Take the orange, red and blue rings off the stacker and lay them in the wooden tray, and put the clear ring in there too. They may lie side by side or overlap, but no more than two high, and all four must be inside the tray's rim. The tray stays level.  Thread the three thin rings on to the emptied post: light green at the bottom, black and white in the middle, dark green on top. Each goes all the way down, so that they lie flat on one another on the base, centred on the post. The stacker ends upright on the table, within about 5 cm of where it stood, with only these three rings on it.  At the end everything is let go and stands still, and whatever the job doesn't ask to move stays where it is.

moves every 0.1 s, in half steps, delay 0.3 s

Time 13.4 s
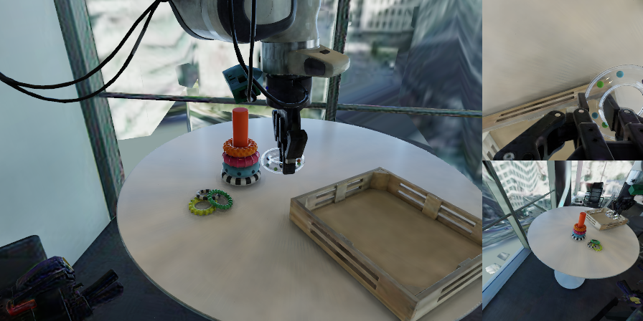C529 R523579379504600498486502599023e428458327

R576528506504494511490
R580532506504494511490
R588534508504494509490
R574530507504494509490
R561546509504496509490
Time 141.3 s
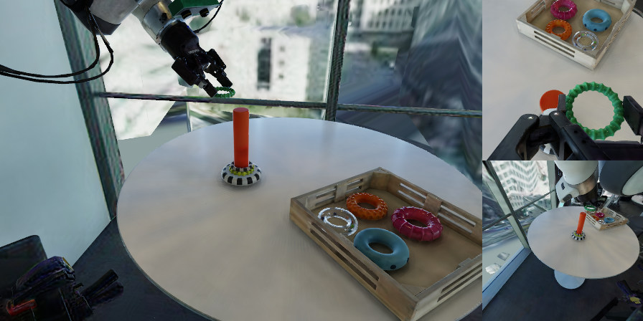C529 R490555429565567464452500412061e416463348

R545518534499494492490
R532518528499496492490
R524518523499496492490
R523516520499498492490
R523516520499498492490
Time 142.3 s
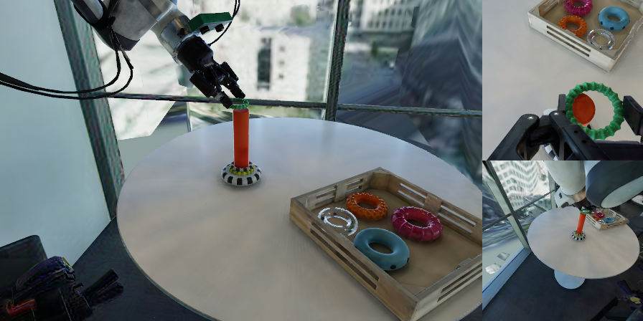C529 R497564433566567466456497410061e420468352

R521496518502500490490
R521496518502500490490
R519498518502500490490
R520498516502500490490
R520498516502500490490
R520498516502500490490
R520498516502500490490
R520498516502500490490
R516500515502502490490
R510502512501502492490
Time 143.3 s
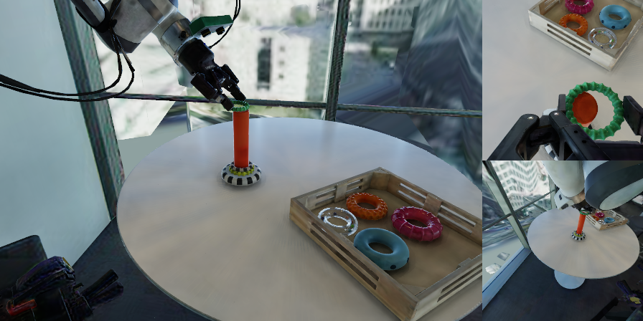C529 R498564434567566466457498410061e421469353

R504502509
R501498504
R499496504
R498494502
R498494502
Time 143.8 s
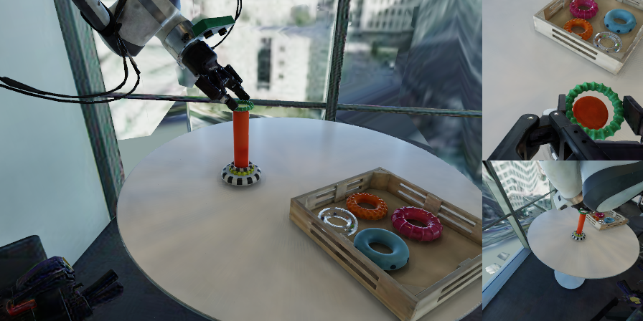C529 R499565435568565467457499410061e421470354

R498496502
R498496500
R498496500
R498496500
R498496500
R498496500
R498496500
R498496500
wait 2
R501498496
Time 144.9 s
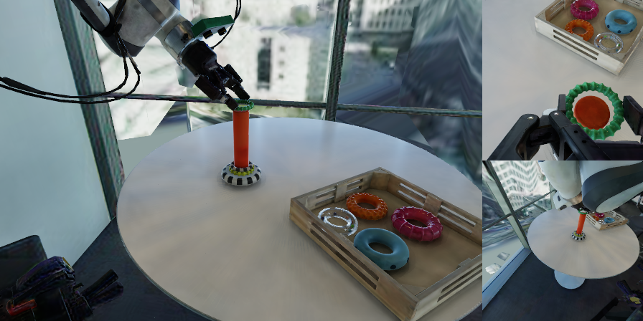C529 R499565436569564467457500410061e421471354

R501498496
R501504496
R499510496
R498516498
R498522498
R498524498
R498524498
R500518500
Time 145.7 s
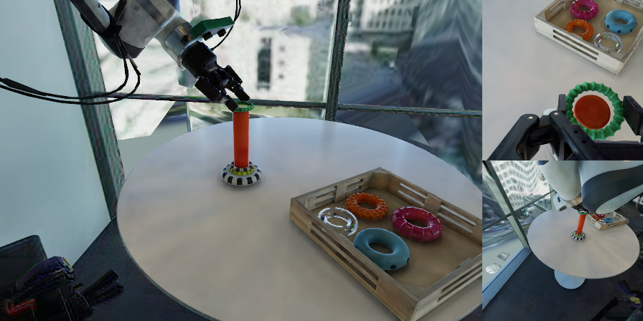C529 R499567435569564466456500410061e421471355

R500516500
R500516502
R500514502
R499512504
R499508504
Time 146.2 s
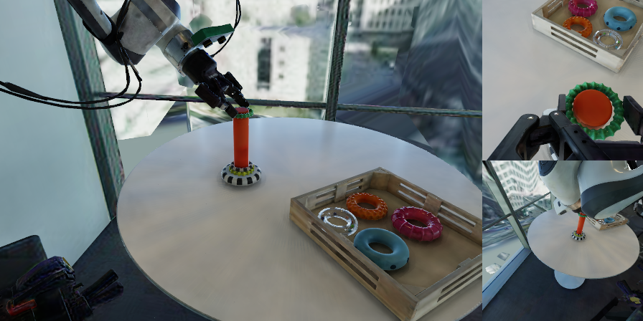C529 R499570435569564466456500410061e422472356

R499506504
R499504504
R499504504
R499504504
R499504504
R501504504
R502502502
R502502502
hold
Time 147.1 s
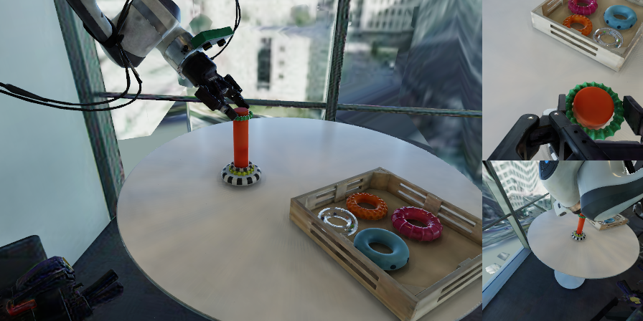C529 R499571435569564466456500410061e422473356

R500524502
R500548502
R500574500
R500590500
R500596500
R502592502
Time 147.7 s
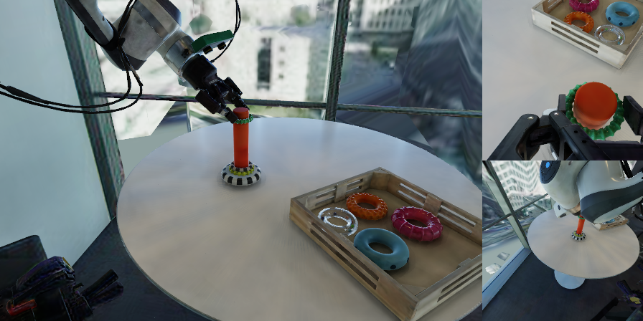C529 R499577435569564466456500410061e423476358

R501564504
R503554507
R503544507
R503540507
R503538505
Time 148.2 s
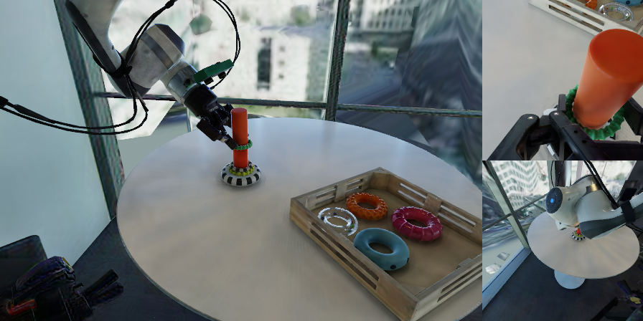C529 R499593435569564466456499410061e425482362

R503526505
R503522505
R503518505
R501518504
R501520504
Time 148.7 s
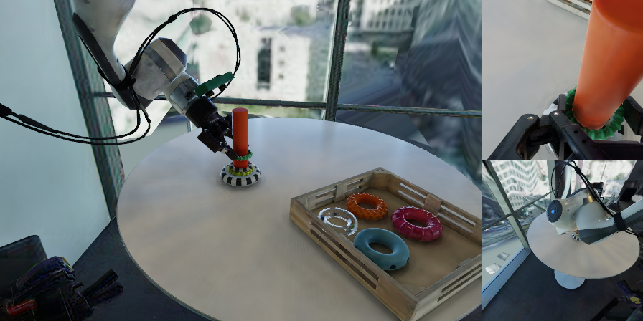C529 R499598435569564466456499410061e426486364

R501520504
R501520504
R503516505
R503510505
R503504505
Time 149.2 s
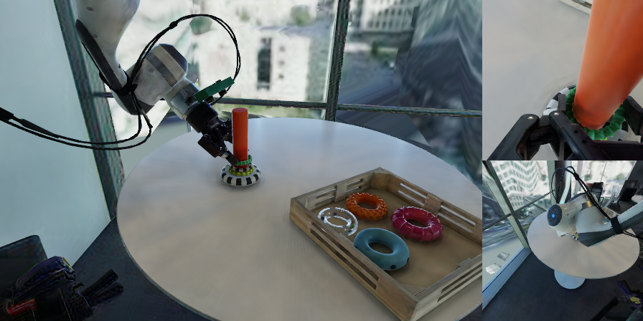C529 R499602435569564466456500410061e427487365

R503500505
R501498504
hold
hold
hold
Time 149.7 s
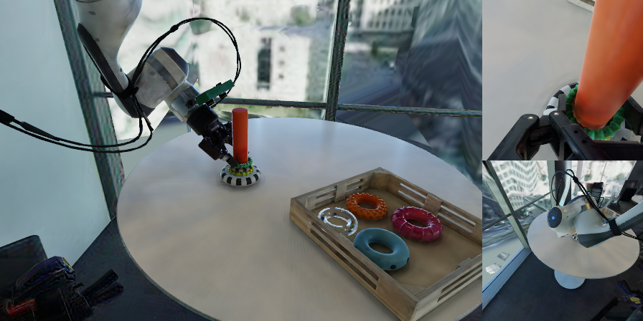C529 R499603435569564466456500410061e427489365

hold
R500502500500500502514
R500502498500500502513
R500502498500500502513
R500502498500500502507
hold
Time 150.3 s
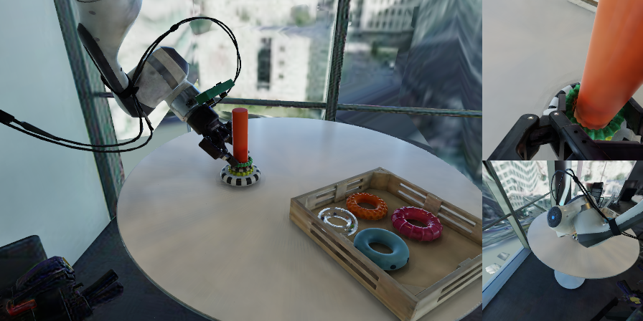C529 R499603435569564466456500410067e427489365

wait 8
R480486509
R460474517
R434452531
R414432537
R398408539
R388394537
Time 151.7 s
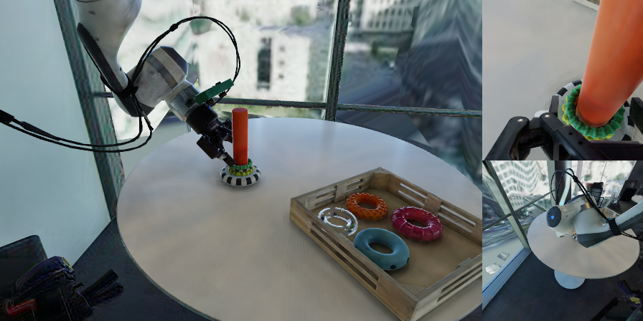C529 R495602439569565468457501410074e425487366

R401404529494502497500
R418418518494502497500
R449446503494504499500
R473468491494504499500
R491480484494504501500
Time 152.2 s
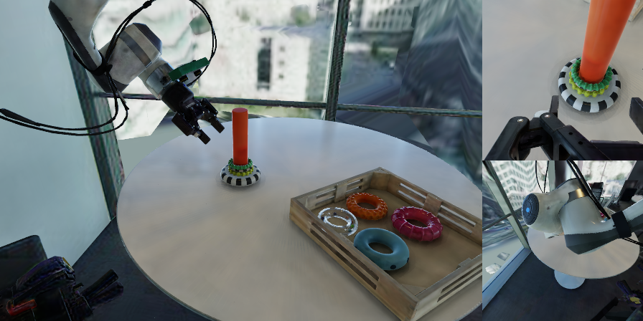C529 R478588448570565469458502409074e419484366

R495484483494504501500
R495484483496504501500
R493484484496504499500
R493484484496504499500
R493484484496504499500
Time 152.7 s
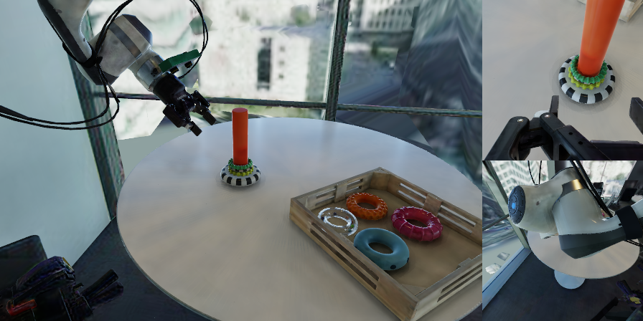C529 R477587448569565469458502409074e417483366

R493484484496504499500
R493484484496504499500
R492484486
R492486490
R491490494
R492496497
R494500497
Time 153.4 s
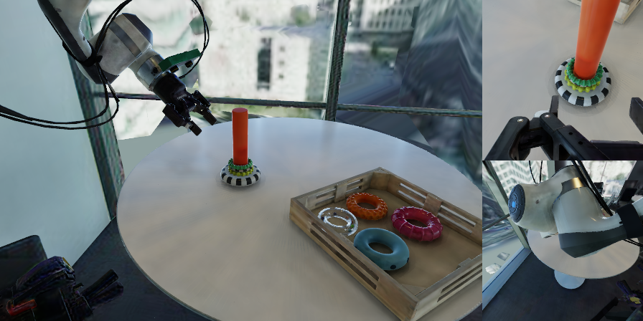C529 R477585447569564467456501410074e417482366

R498502498
R501502496
R501502496
R501502496
R501502496
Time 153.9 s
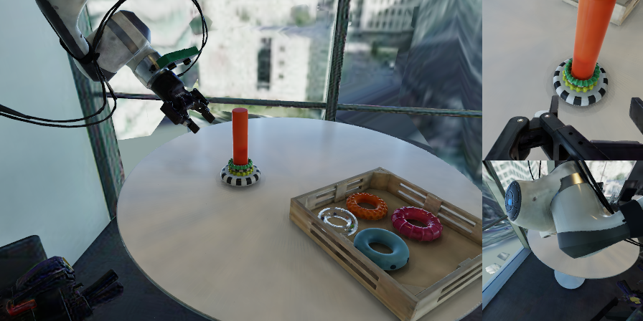C529 R476584447569564466456500410074e417482366

R501502496
hold
hold
hold
hold
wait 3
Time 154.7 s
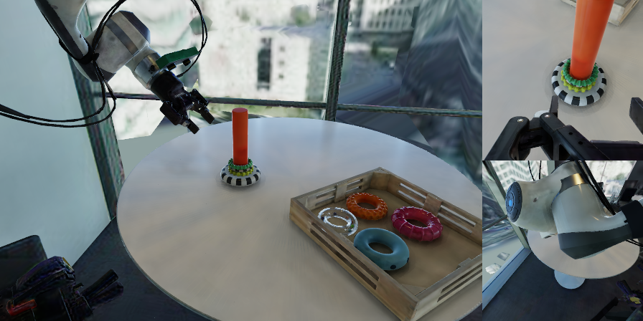C529 R476584446569564466456500410074e417481366

hold
hold
hold
hold
hold
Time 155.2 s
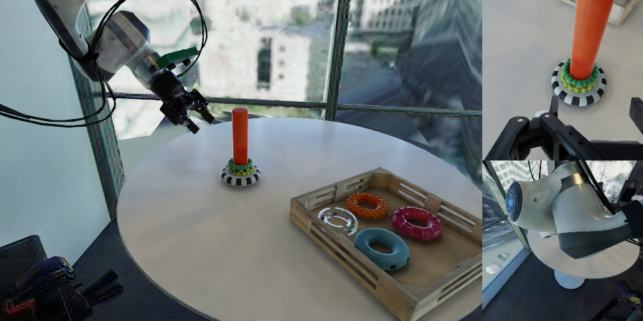C529 R476584446569564466456500410074e417481366

hold
R499502504
R499502504
hold
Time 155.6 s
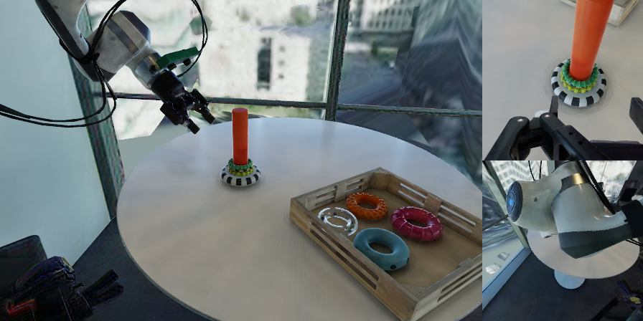C529 R476584446569564466456500410074e417481366

done
